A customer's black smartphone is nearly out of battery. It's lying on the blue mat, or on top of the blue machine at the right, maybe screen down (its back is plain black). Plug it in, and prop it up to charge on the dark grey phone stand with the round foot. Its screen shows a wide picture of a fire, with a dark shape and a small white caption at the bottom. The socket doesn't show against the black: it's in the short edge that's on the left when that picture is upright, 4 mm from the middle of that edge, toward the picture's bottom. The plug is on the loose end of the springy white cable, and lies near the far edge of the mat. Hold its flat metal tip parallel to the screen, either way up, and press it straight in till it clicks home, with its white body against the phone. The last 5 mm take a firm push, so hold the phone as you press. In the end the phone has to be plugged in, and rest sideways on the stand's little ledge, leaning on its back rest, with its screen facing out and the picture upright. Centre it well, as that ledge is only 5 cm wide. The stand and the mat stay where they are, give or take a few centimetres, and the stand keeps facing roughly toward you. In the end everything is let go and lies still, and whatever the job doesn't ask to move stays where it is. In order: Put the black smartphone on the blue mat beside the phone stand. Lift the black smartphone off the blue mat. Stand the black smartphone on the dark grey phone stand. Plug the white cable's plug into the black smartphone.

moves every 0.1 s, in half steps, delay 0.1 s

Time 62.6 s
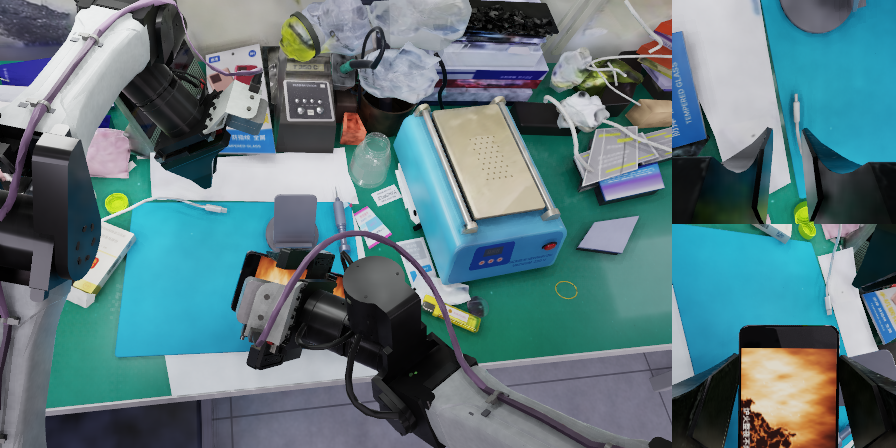C560 R501659318418536544522447582078 L485665360560578484490487401024

R504524520584476455490 L497510466480500500500
R503506516567482468490 L498510476486500501500
R503490512548488482490 L499510484490500499500
R501476510535492493490 L501508492
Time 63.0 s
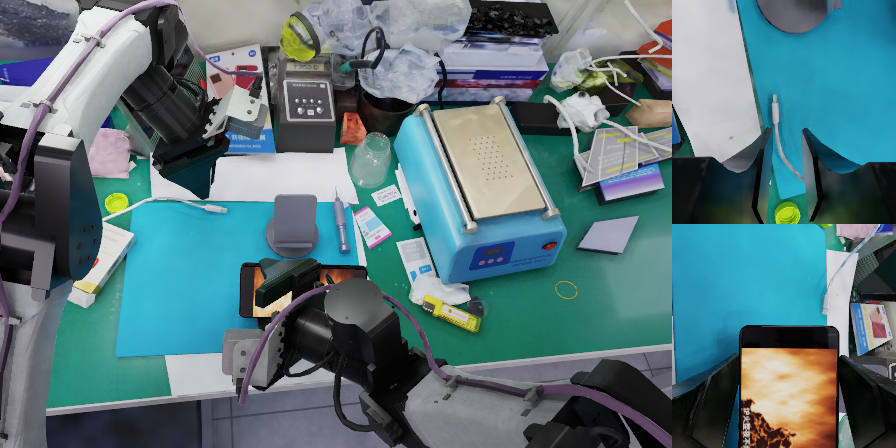C560 R502668319421540547497422562078 L484665355559577477491478403024

R501480506524496498490 L502506498
R504490500516496497490 L502504500
R504494498512498497490
R504500496508498497490
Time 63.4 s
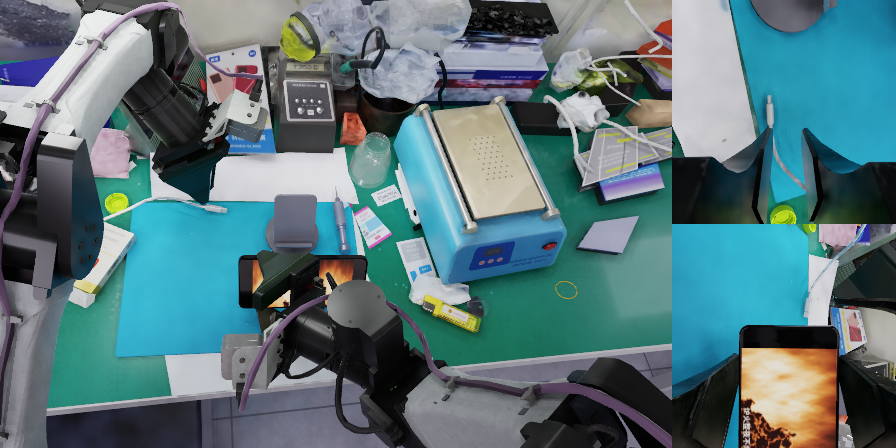C560 R502665321421536549495416554078 L484666354559577475491476403024

R502498498506498499490
hold
hold
hold
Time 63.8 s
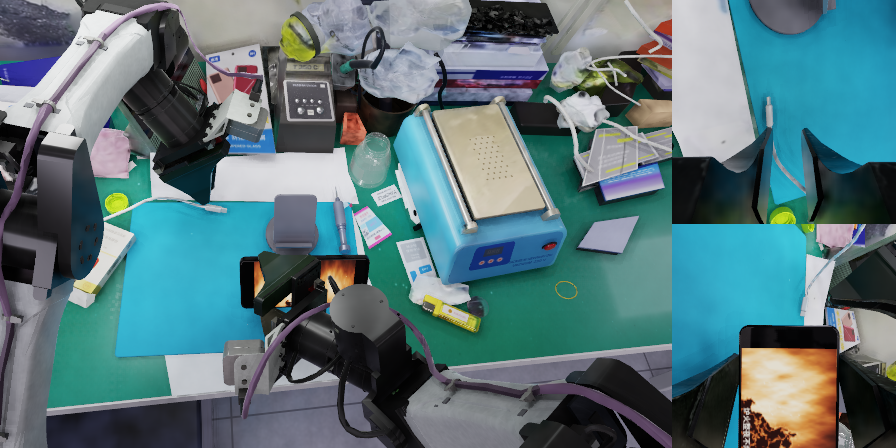C560 R502665320421535549494414551078 L485666354559576475491476403024

L500498504
L500500504
L500500504
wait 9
L501520506500498500500
L503536508498496500500
L503546508496494500500
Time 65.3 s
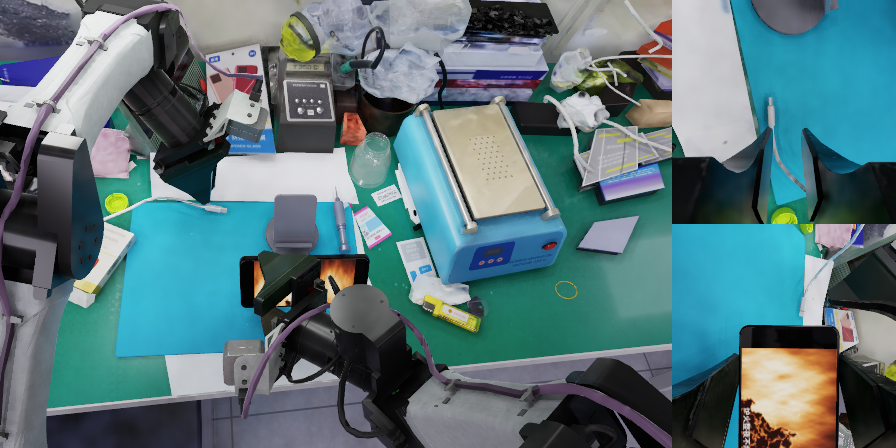C560 R502665320421535550494414551078 L485667354560577476491477403024

L505546508496492502500
L505538506496492502500
L503528506498494500500
L504524504
